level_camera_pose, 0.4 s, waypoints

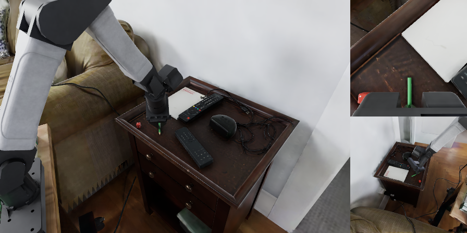R -69 513 567, -4 85 52, 100 0 7, 4. Camera 526, -2 64 77, 100 2 0
R483628392496585552600500507004

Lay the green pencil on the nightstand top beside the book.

R483623392495584554600500509045
